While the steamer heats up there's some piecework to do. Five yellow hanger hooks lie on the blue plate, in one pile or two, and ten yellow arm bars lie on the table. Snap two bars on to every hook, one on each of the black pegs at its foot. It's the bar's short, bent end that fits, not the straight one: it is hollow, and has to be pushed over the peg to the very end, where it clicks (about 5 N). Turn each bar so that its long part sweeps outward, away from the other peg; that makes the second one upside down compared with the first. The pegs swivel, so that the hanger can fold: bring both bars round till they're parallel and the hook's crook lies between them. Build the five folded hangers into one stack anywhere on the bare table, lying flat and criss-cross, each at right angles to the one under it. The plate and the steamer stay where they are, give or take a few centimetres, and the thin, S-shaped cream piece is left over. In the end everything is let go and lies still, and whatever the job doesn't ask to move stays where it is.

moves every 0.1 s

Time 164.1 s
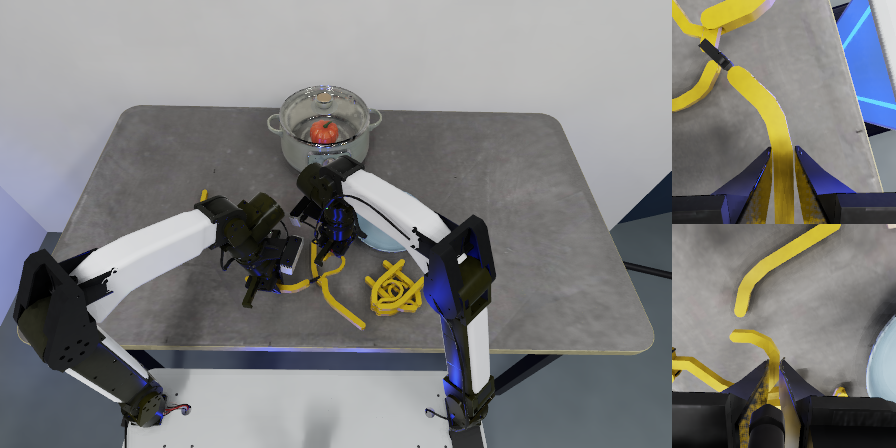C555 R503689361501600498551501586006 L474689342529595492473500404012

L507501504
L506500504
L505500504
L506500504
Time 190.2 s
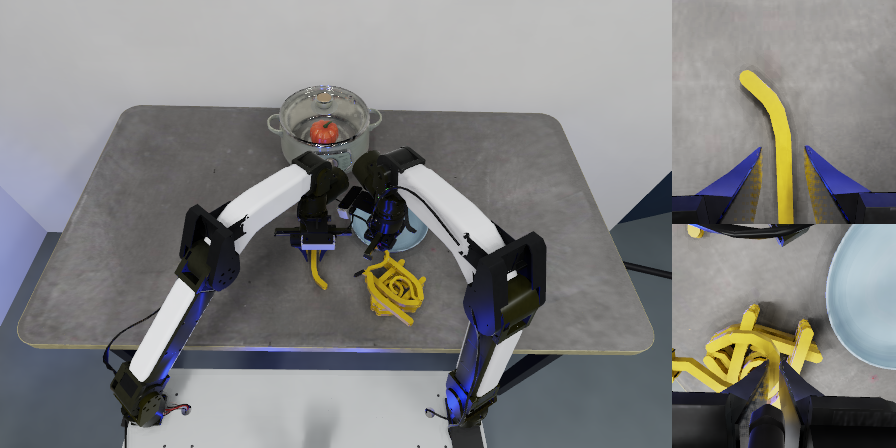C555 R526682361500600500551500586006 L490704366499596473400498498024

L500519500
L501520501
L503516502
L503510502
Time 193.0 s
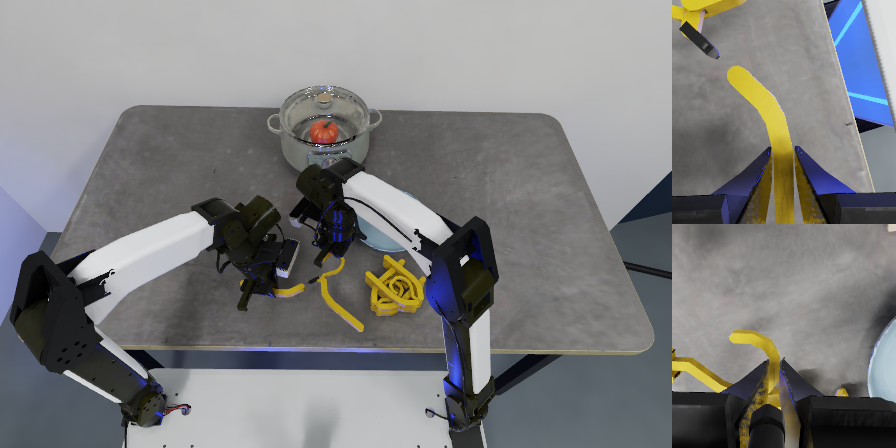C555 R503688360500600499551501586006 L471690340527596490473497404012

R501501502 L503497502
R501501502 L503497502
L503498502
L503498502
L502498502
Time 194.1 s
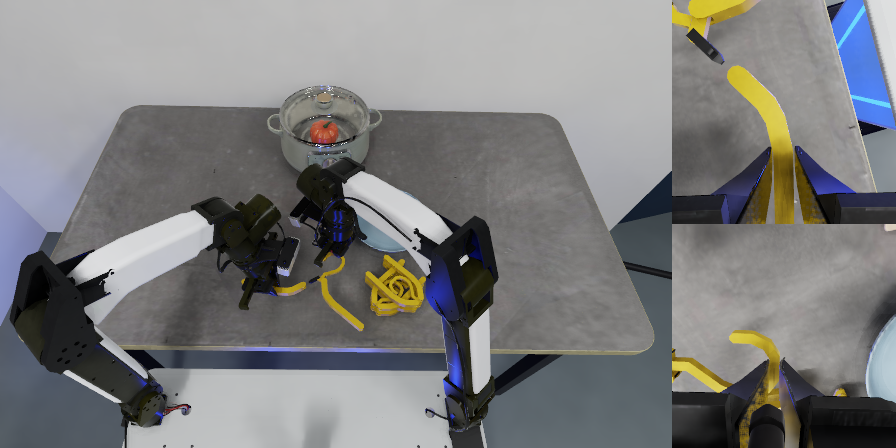C555 R503689361500600500551500586006 L472690340528595491474498404012

L506501504501501498490
L507501505
L508500505
L507500504
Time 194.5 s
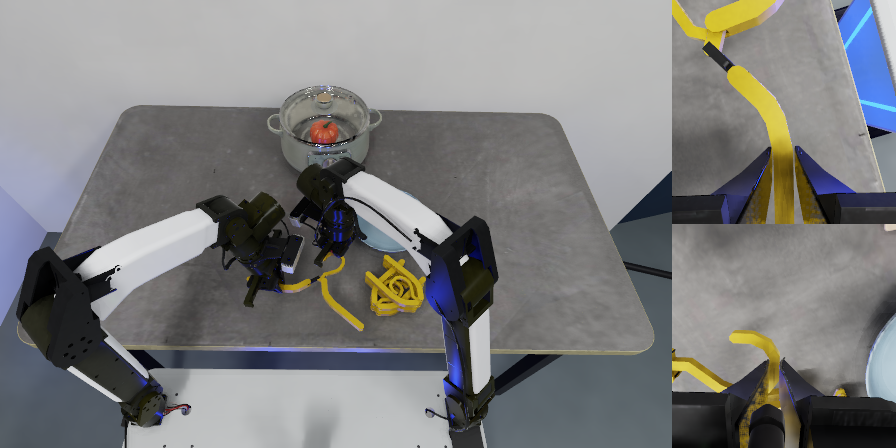C555 R503689361500600500551500586006 L474690342530595491473500404012

L506501503
L505500503
L505499503
L507500504
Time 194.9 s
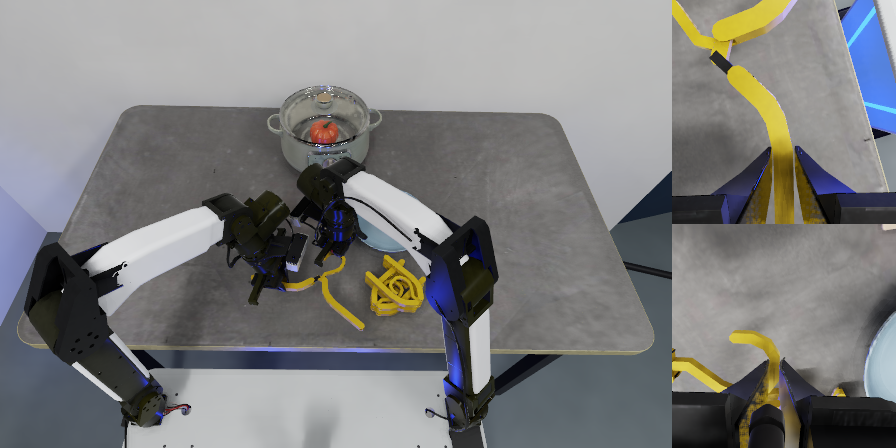C555 R503689361500600500551500586006 L476690343530595491473499404012

L508500505
L509500505
L510500505
L510500505
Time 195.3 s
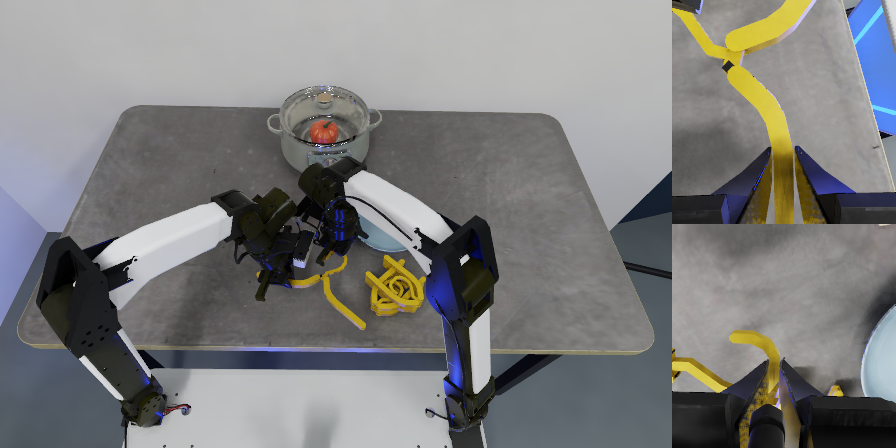C555 R504689361501600500552499586006 L479690345529595491473499404012

R497500499 L510499505
R496500498 L508499504
R495500497 L507499503
R495500497 L504499501
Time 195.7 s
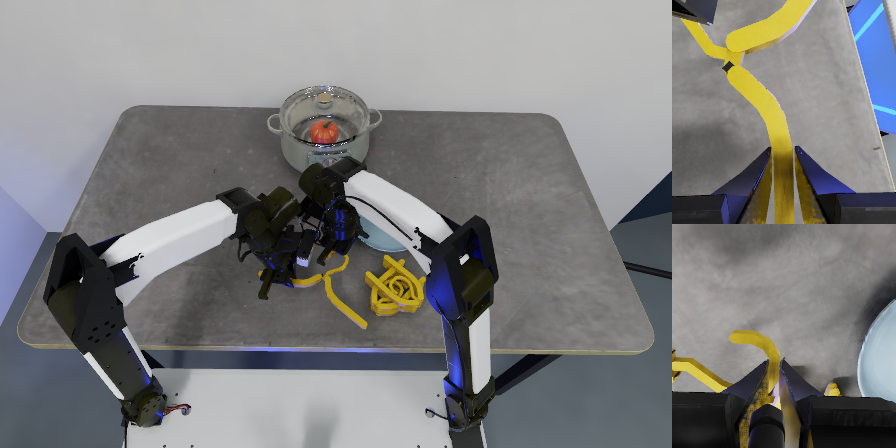C555 R505689362503600501552498586006 L480690345528596490473498404012

R495500497 L502499500
R495500497 L502499501
R496500499 L504499502
R497499499 L504499502
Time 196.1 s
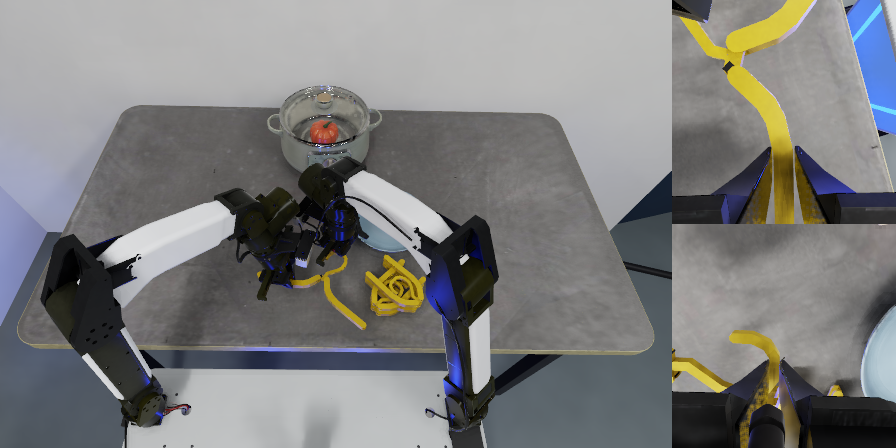C555 R504689361501600500551499586006 L479690345528596490473498404012

R498499499 L505499502
R498500499 L505499502
L505499503
L505499503
L504499502
L502500500
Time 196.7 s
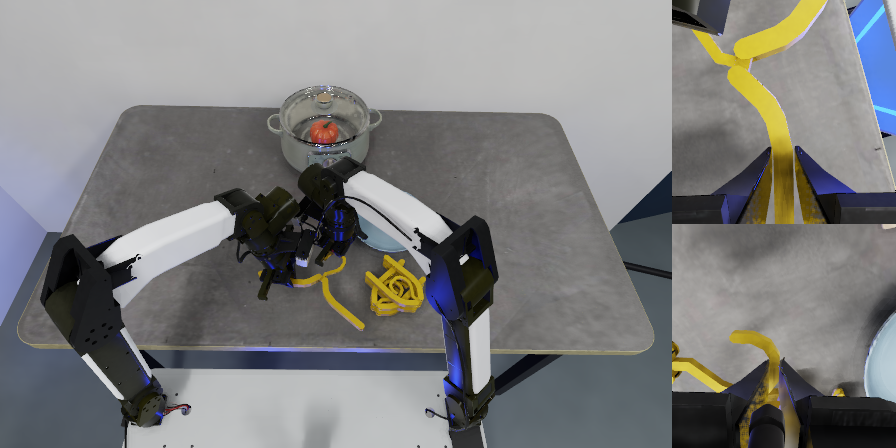C555 R504689361500600500551500586005 L480690345529595491473499404012

L502500501
L502499501
L502499500
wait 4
L501499500500500500514
L501500500500500500513
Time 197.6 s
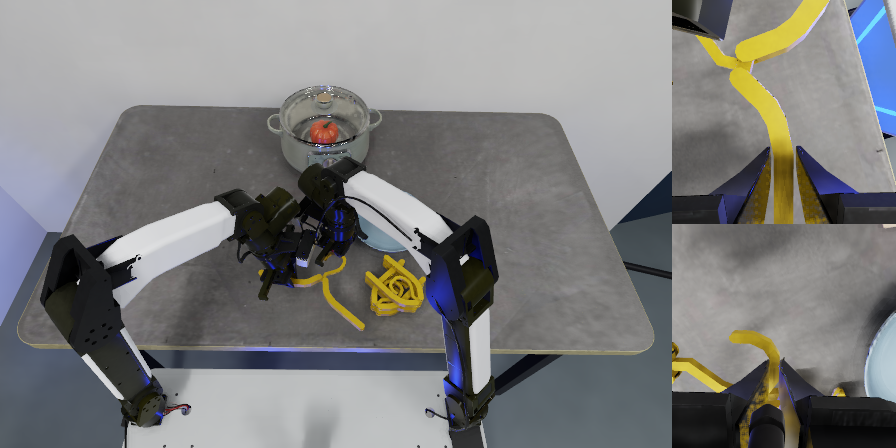C555 R502689361498600499552502586005 L481690345531595492472501404018

L500500500500500500510
R509500503502499495495 L491503499499499504500
R510500504502499495495 L491504498499499505500
R508500504502499495495 L492504498499499504500
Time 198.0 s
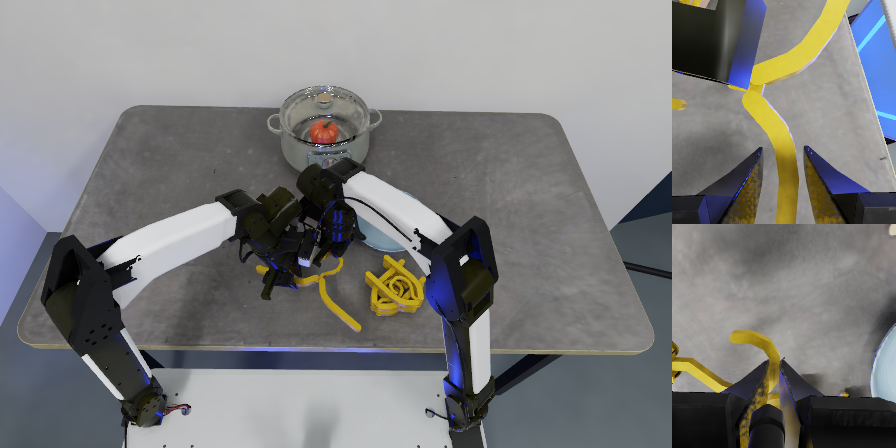C555 R502689360498600499551502586006 L482689345531595492472501404023

R505500503501499497495 L489490498500495499516
R503501502 L487476498501491495516
R506501494500512499495 L488474493503479482540
R509500488500525499495 L491481487504470470538
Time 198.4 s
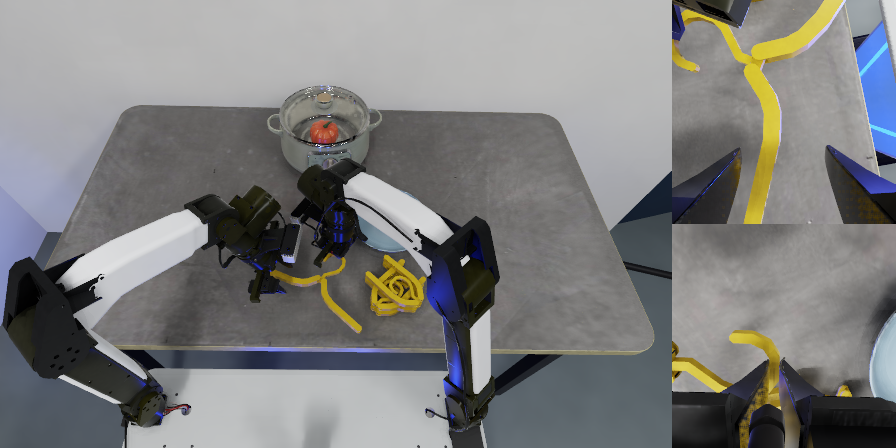C555 R503689360500600499554501584006 L477684344539592499484505401051

R511499482501536499495 L494494488503468464537
R511499481501542500495 L499500492502470461519
R510500483501539500495 L501508494500476463508
R508500486501534500495 L503509496501480464500
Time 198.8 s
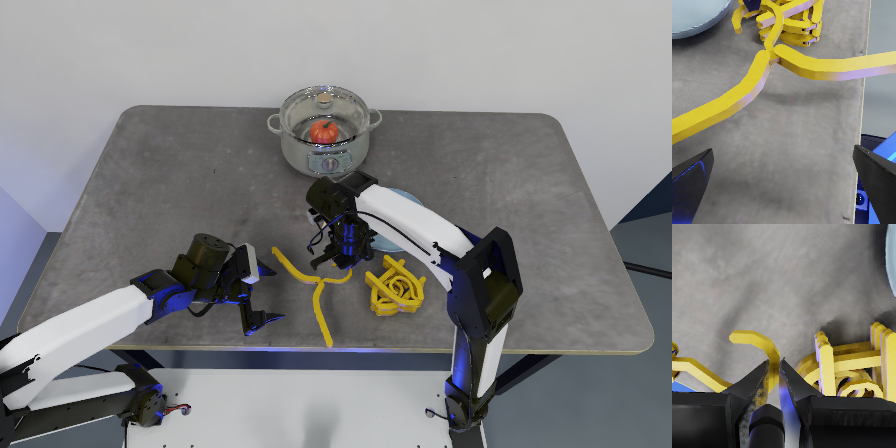C555 R509688352501600499588499548006 L473688337573565523528502404088

R504500493501520500495 L513502504502488475500
R501500498501509500495 L522493510502494485500
R500500501501503500495 L529489515503498492500
L529493515502498497500
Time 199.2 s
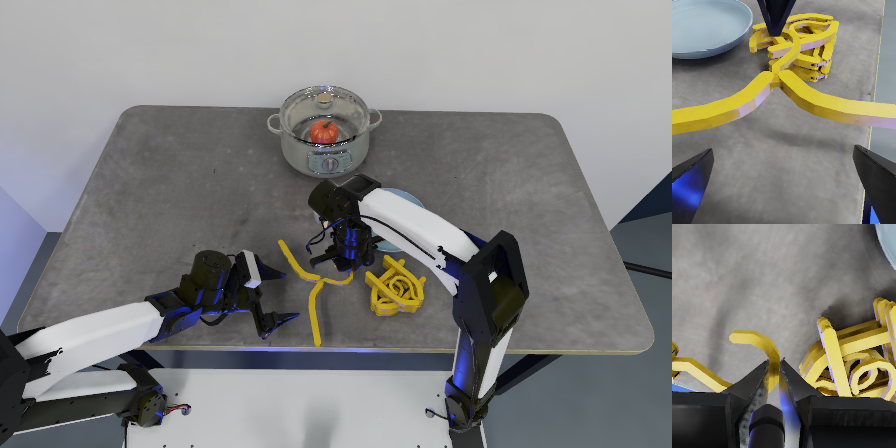C555 R509688351501600499593499538006 L481690340580553528535497406088

L529493516503498498500
L527494515503498498500
L528493515503498498500
R496500498 L531490516503499497500
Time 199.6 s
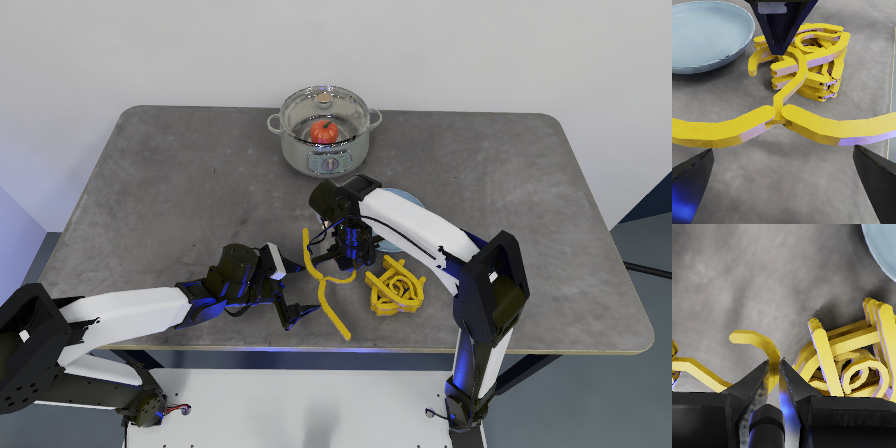C555 R511688352504600501593496537006 L491691344579554529536497407088

R496500498 L531490515503499497500
R496500498 L530491514503500497500
R497500499 L523492512503499497490
L516492509503499497490
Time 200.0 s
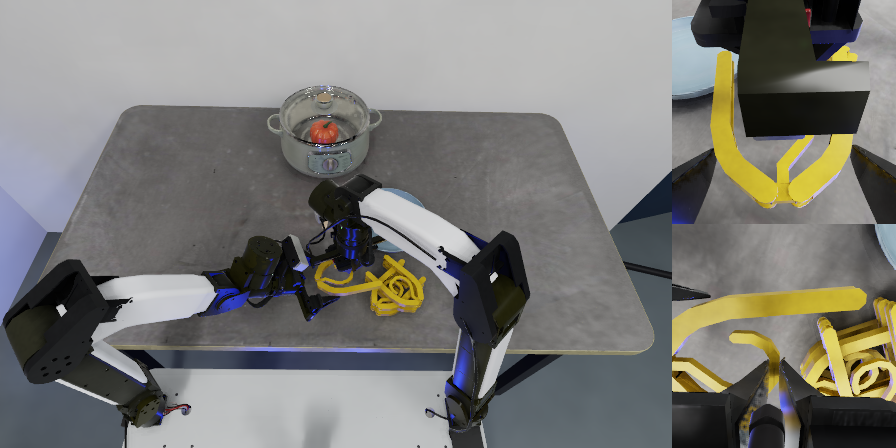C555 R509688351501600500593500537006 L500690348580553529536497407082

R502500501 L508493505502499498490
R502500502 L504494504502499498495
R502500502 L503494503
R503500502 L502494503
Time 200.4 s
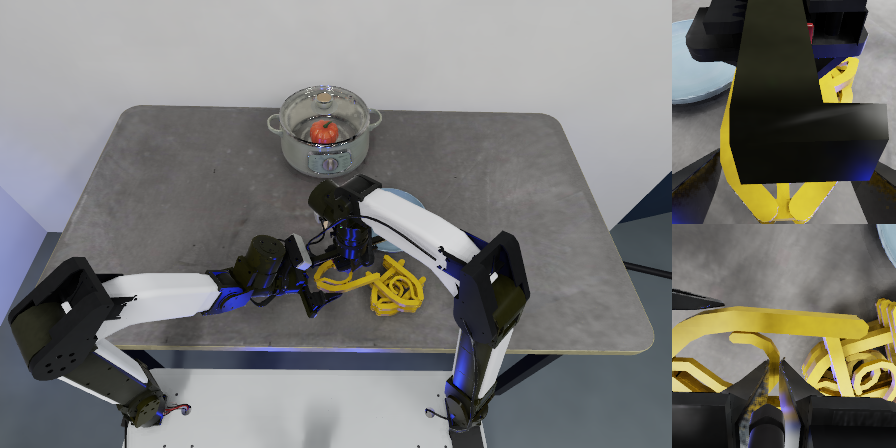C555 R509688351500600500593500537006 L501690348580553529536498407075

R503500501 L502494503
R502500501 L502494503
R502500501 L502494503
R502500501 L501496502
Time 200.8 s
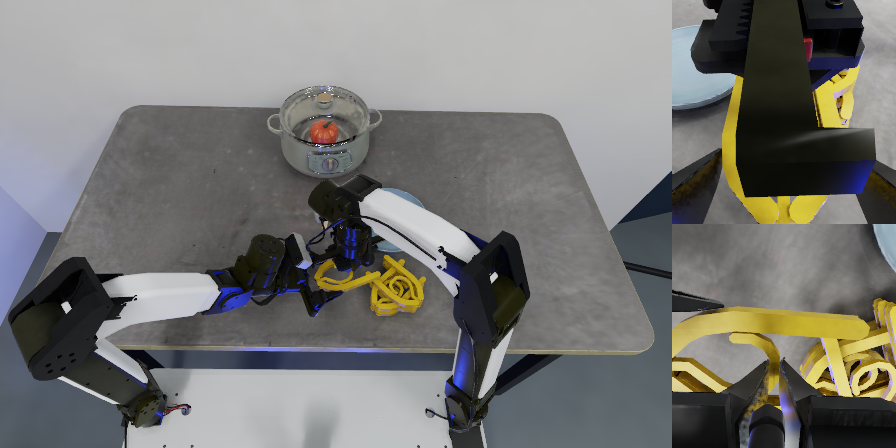C555 R509688351501600500593499537006 L501689349580551530536498407075

hold
hold
hold
L500500500500500500513
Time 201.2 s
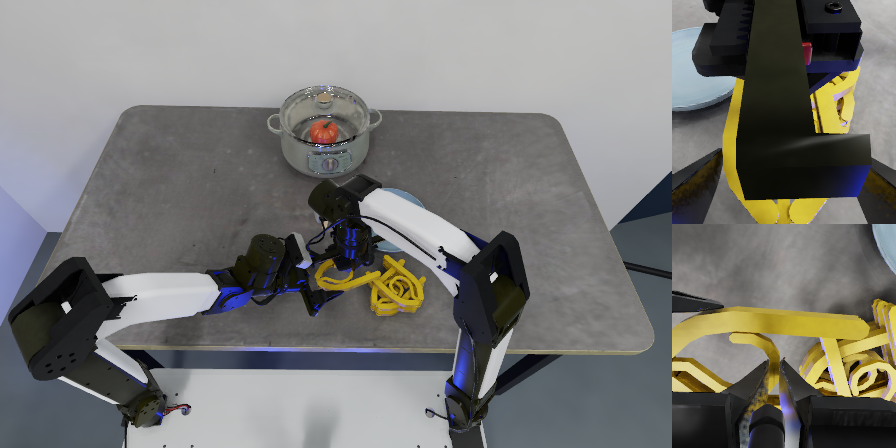C555 R509688351501600500593499537006 L502688349581551531536499407078

L500500500500500500513
L499501499500500500508
hold
hold
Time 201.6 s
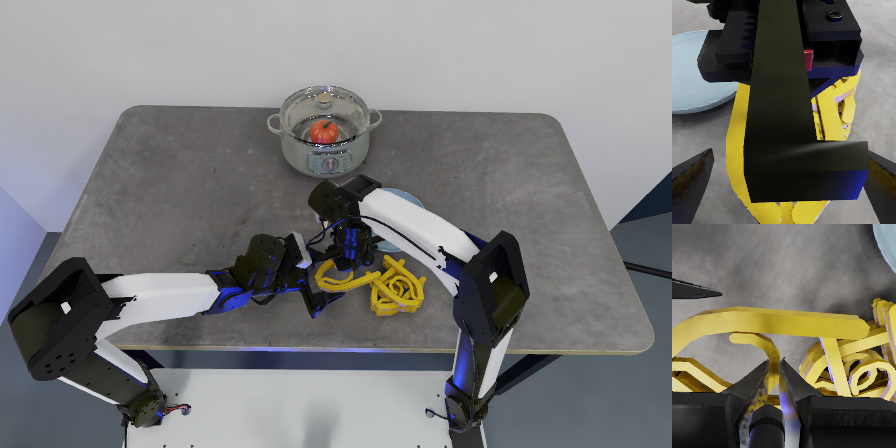C555 R509688351501600500593499537006 L502688349581550531536499407088

L500502499
R517501504500497500495 L481502493
R535502508500494500495 L463502486
R550504505500483500495 L448498487
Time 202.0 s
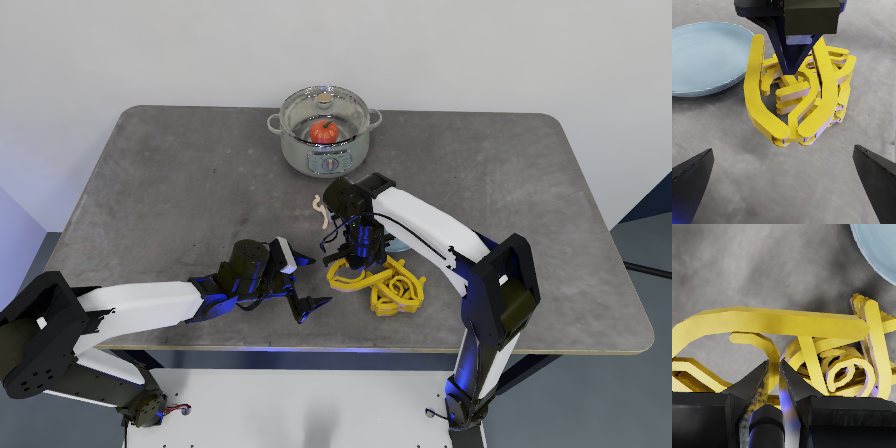C555 R515689352502600500592499539006 L495688347581550532537498407088

R553507500500473501495 L442496490500502502500
R547512498500470501495 L447496494499502502500
R540517498500472501495 L456498494499503501500
R521521500500482501495 L476501494499503500500
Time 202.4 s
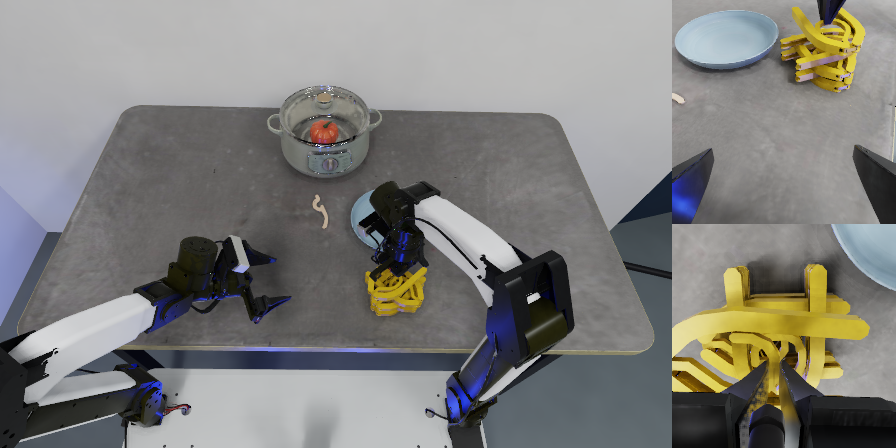C555 R536694352502600499575499566006 L474685346580550533539498408088

R506523501501491502495 L492502494499503500500
R498518502501497502495 L500502496
R497511501 L501501497
R497506501 L501501497
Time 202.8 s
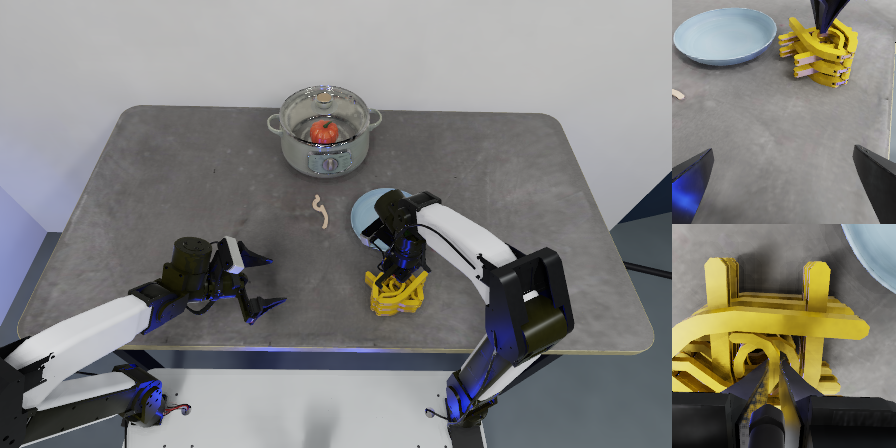C555 R537699352502600500572499570006 L473685345581550531537498407088

R498504500 L501501498
R498503499
R498502499
R498502499500499501514
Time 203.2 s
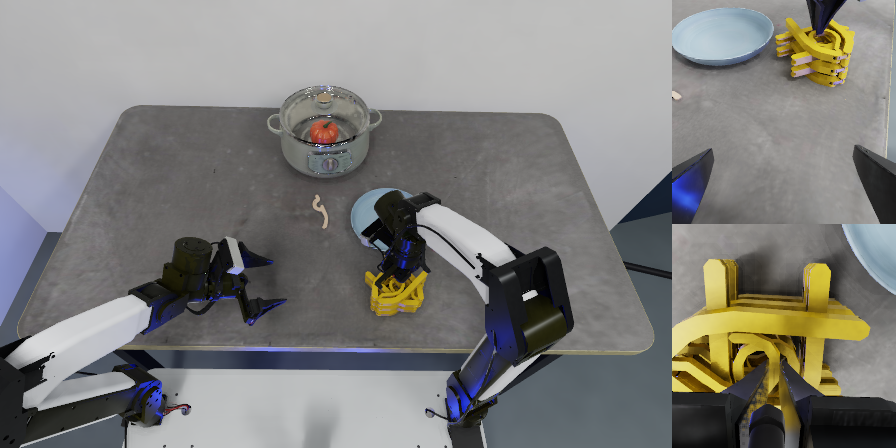C555 R537700352502600500571499570007 L473686344581550530536498407088

R499502499500499501513
R499502499500500501509
hold
hold
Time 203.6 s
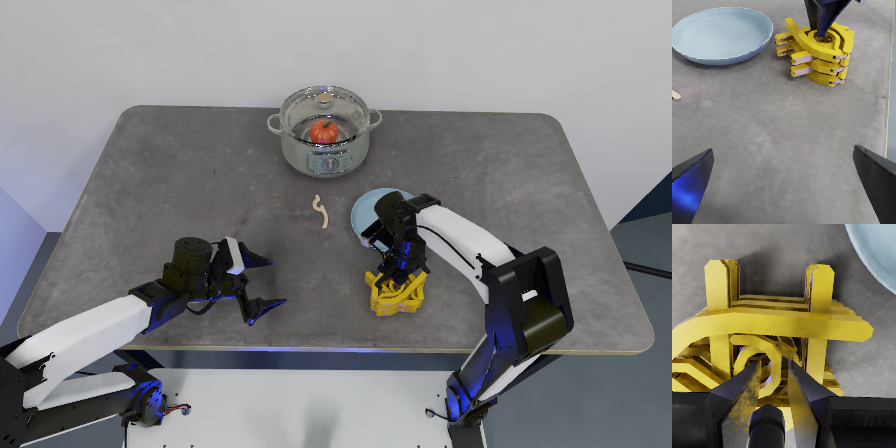C555 R536700352501600500571500570017 L473686344581550530536498407088

hold
R500481499500500500517
R500462499500500500517
R500450499500500500525
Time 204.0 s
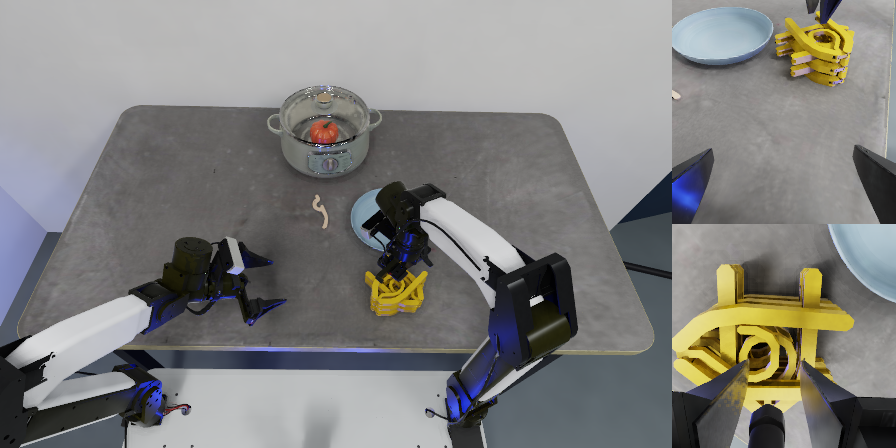C555 R536694353500600501571499570032 L473686344581550530536498407088

R501451497499500499517
R502471495498500499509
R503489495
R502499497
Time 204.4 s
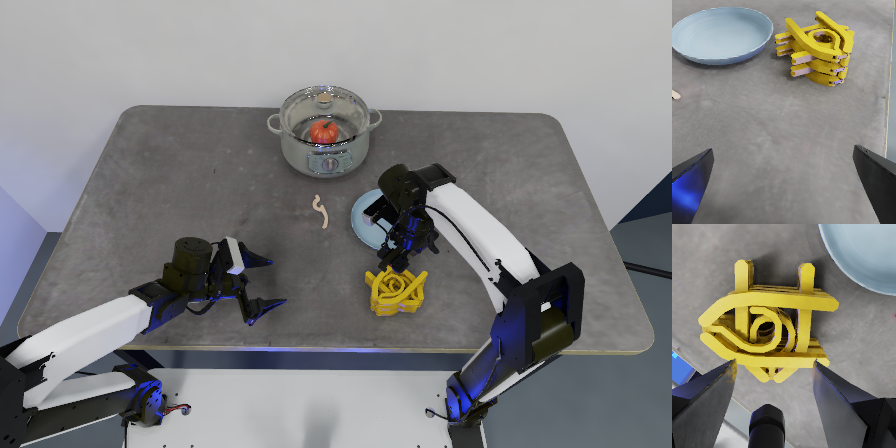C555 R536682352500600500571499571049 L473686344581550530536498407088

hold
hold
hold
hold
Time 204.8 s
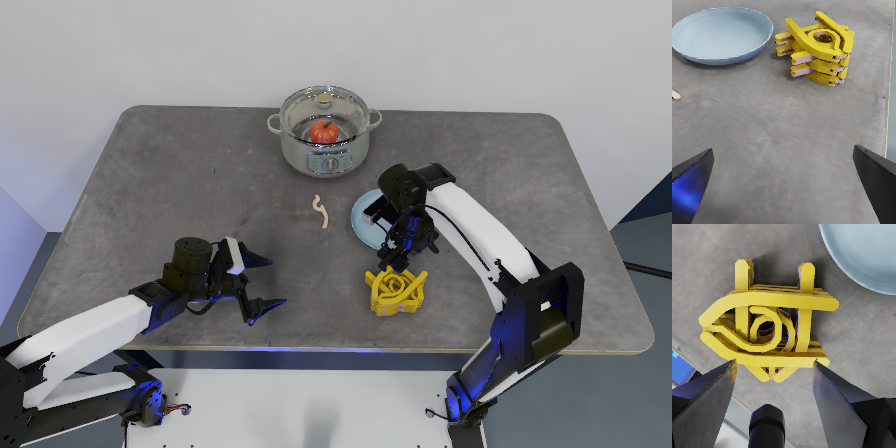C555 R536681352500600500571500571049 L473686344581550530536498407088

hold
hold
hold
hold
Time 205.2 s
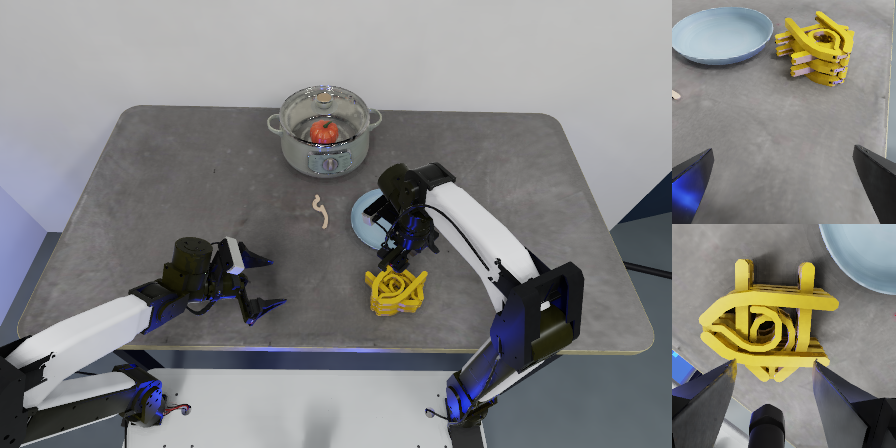C555 R536681352501600500571500571049 L473686344581550530536498407088

hold
hold
hold
hold
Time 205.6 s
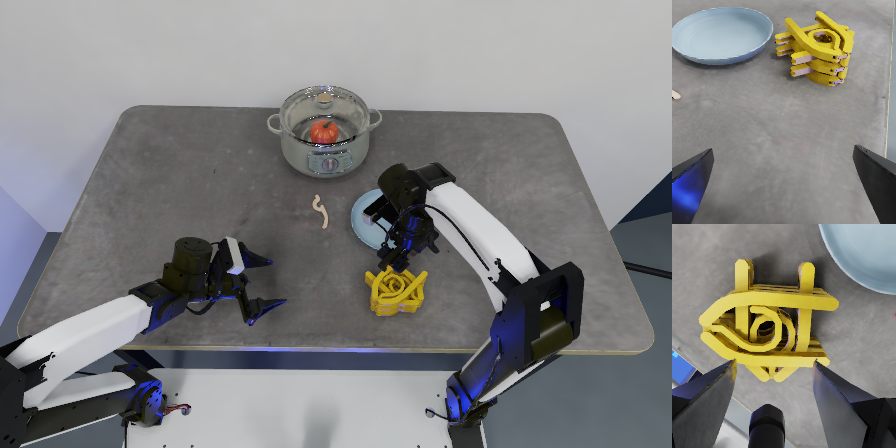C555 R536681352501600500571500570049 L473686344581550530536498407088

hold
hold
hold
hold
